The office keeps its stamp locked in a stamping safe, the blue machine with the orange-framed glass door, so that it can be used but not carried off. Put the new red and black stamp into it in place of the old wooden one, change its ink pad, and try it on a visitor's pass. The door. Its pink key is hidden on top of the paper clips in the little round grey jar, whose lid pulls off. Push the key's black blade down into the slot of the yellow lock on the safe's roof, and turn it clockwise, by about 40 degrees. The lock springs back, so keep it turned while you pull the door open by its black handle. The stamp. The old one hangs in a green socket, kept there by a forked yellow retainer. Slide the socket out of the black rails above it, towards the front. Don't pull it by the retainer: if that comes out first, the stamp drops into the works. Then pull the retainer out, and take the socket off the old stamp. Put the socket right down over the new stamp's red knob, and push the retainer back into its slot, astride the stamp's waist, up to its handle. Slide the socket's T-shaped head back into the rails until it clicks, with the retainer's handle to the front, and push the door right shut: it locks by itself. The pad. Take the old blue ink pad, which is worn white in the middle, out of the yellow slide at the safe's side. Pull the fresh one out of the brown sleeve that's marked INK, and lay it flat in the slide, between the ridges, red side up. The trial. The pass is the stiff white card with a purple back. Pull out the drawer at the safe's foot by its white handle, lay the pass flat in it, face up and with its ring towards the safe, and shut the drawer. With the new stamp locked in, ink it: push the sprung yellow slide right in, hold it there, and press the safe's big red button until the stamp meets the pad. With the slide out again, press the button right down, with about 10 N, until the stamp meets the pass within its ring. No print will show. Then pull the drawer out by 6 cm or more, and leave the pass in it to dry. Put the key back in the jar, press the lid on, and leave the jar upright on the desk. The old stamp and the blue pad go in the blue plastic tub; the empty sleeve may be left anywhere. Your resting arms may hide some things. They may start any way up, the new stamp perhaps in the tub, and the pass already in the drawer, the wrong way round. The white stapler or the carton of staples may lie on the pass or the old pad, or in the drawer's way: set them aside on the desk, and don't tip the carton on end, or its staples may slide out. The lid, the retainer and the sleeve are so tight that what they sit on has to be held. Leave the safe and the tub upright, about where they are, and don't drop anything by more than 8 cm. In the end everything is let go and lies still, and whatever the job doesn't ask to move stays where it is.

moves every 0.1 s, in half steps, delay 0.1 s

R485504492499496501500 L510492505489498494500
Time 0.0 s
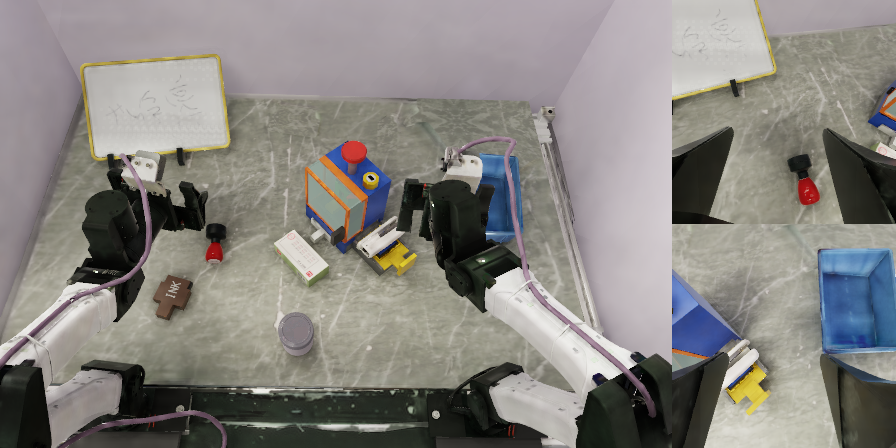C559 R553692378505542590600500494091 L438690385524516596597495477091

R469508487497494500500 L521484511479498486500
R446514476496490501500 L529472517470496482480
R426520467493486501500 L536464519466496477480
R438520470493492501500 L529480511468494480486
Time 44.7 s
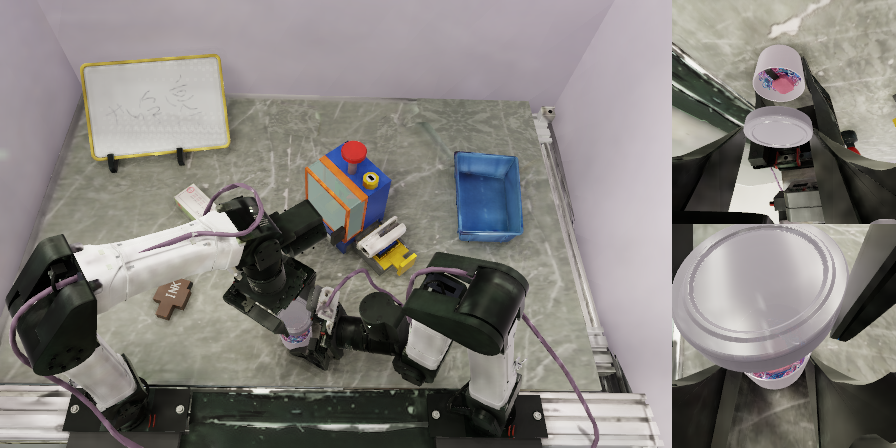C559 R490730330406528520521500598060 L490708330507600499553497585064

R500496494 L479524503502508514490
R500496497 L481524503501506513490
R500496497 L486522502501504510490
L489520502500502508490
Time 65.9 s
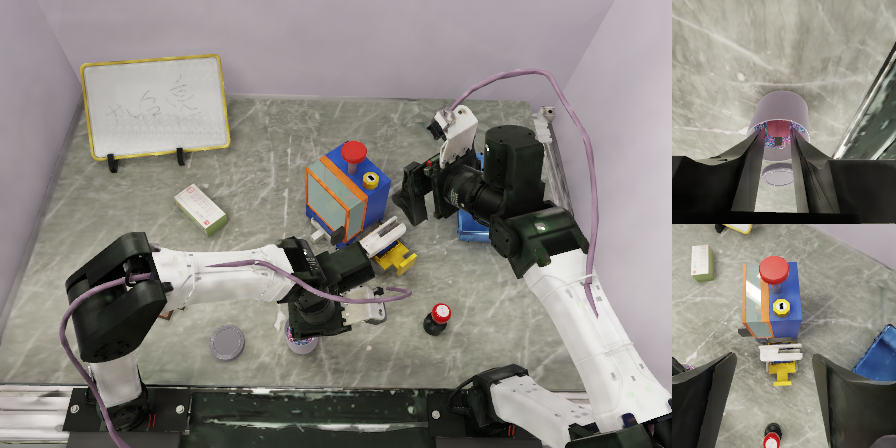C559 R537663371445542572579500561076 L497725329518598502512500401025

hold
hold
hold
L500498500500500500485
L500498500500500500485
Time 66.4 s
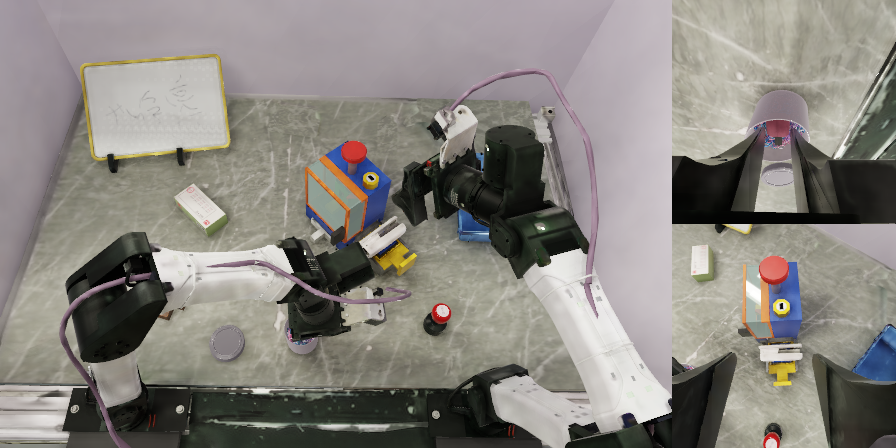C559 R537663371445542572579500561076 L497725329518598502512499401022

L500498500500500500488
L500498500500500500489
L500498500500500500489
L497490500
L497480500
L494472500
L493464498
L494454500
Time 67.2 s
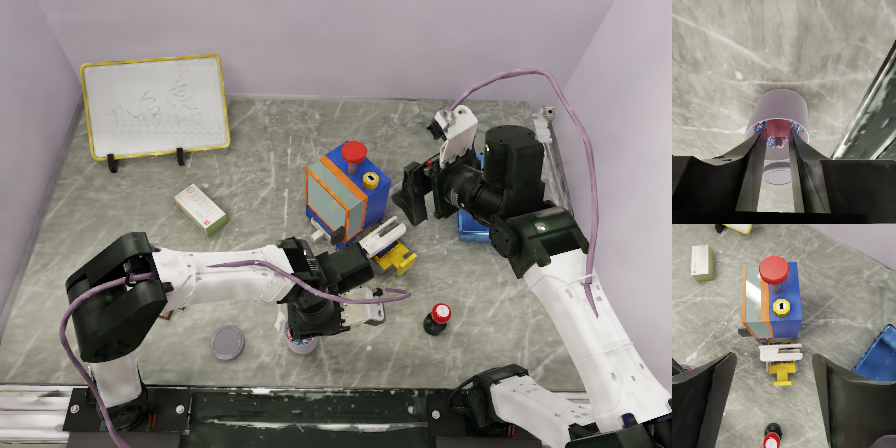C559 R537663371445542572579500561076 L496725329517599501512499401021

L497446503
L498436504503500494490
L500428506503500492490
L499414511506498486490
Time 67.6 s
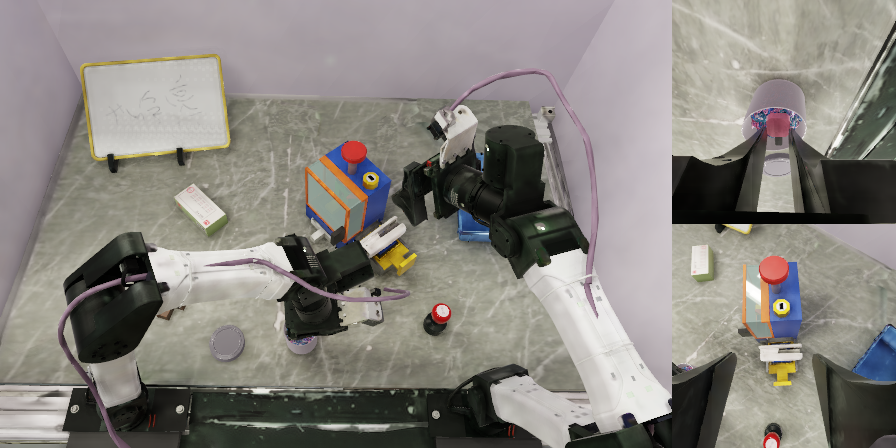C559 R537663371445542572579500561076 L495721328515599500511498401021

L499402517508494482490
L509404530514488471490
L518412543519482458490
L523422555522476453490
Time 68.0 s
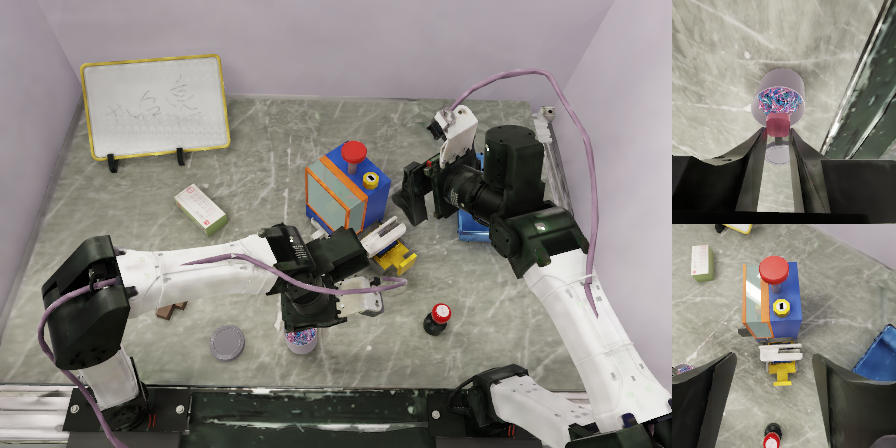C559 R537663371445542572579500561076 L495711330524597504513501401021

L528432561524474446490
L534436564524472446490
L538434568525472444490
L545424573525472442490
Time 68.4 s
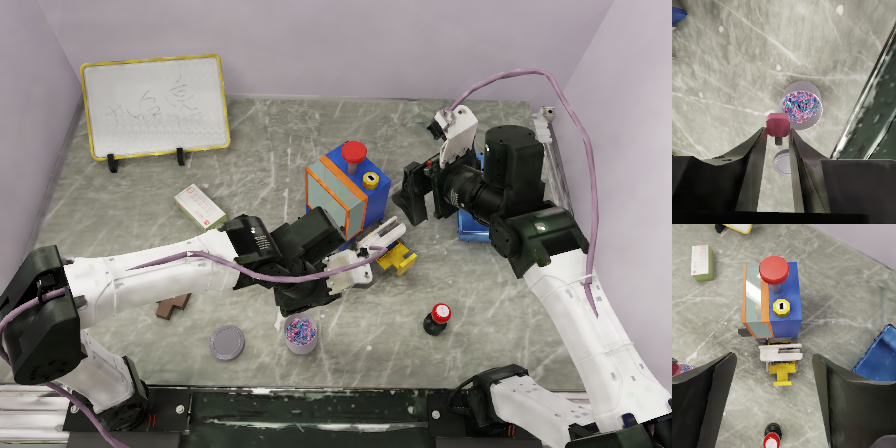C559 R537663371445542572579500561076 L497705337542589517524507403021

L546416577527472440490
L545410581528472439490
L545406581528472436490
L543402583530474435490
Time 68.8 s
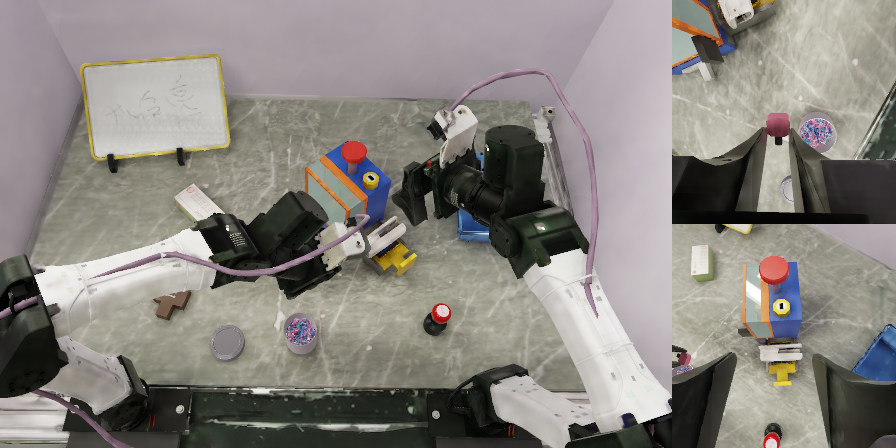C559 R537663371445542572579500561076 L501699345556577529535509407021

L542398584530474435490
L543392585531476433490
L543388585534478434490
L543388585536480432490
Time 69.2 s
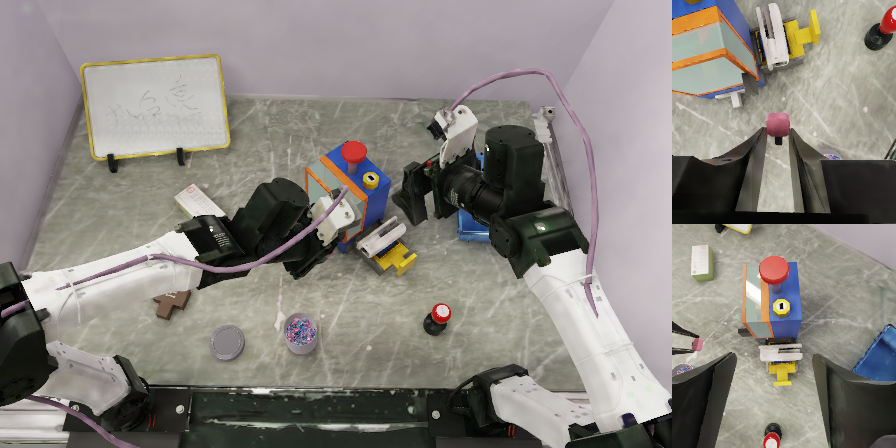C559 R537663371445542572579500561076 L505691357569557545548510413021

L540386585537482431490
L539386584537482431490
L537392582537484431490
L538408577535486435490
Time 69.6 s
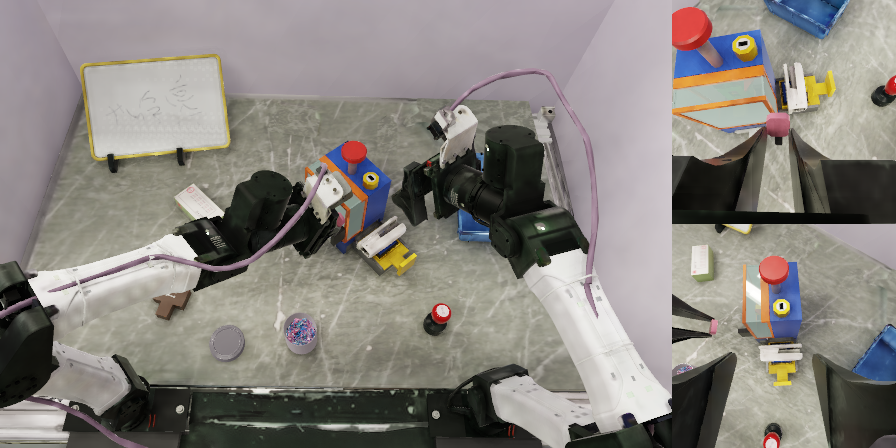C559 R537663371445542572579500561076 L509683366576536555556509417021

L534424572532486438490
L525432553526490452490
L519432545526492454490
L515428543525492456490
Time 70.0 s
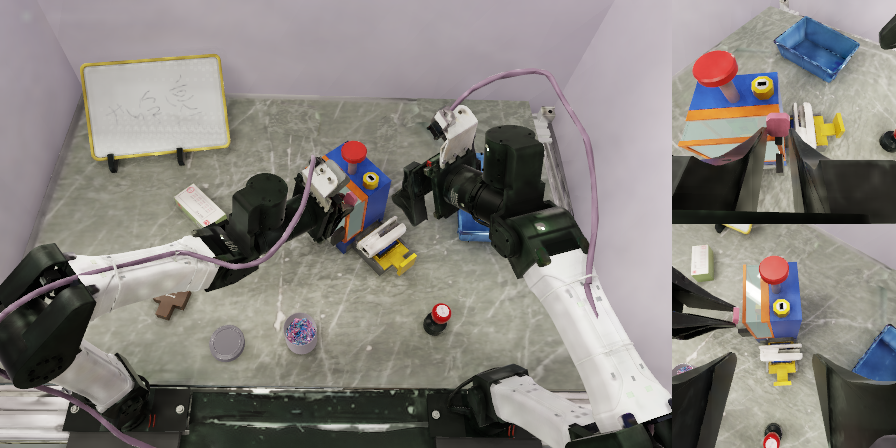C559 R537663371445542572579500561076 L514681374578516560560506421021

L508438536522492461490
L507450534517494465490
L503454530517494468490
L502452528517494471490
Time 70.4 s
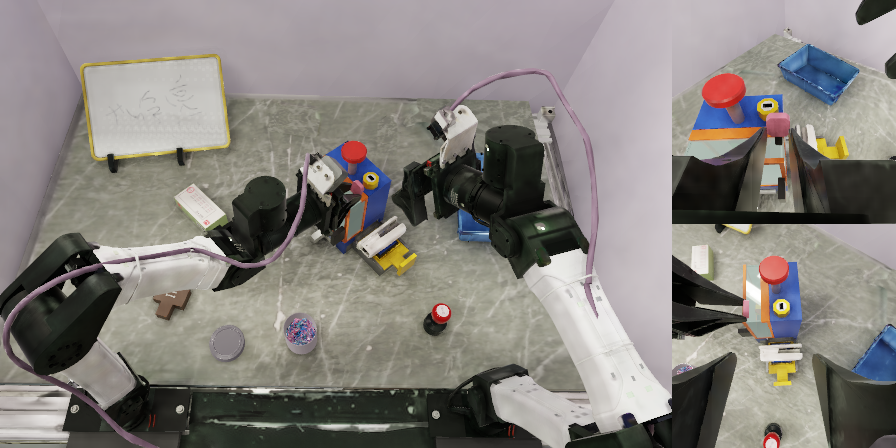C559 R537663371445542572579500561076 L517679377578503562562504422021

L502456526515494472490
L500458524515494472490
L498458521512496475490
L498462524512496475490
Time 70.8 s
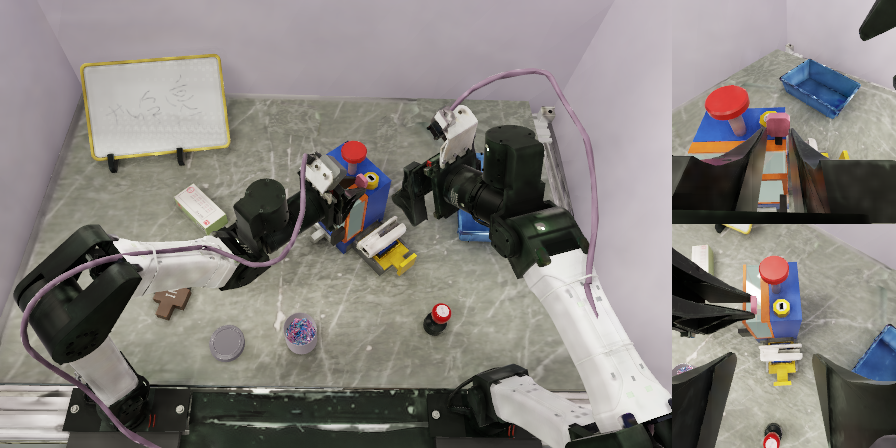C559 R537663371445542572579500561076 L518678380578495563563503422021

L498460524512494475490
L496460520511496476490
L495462515509496481490
L492456512509496481490
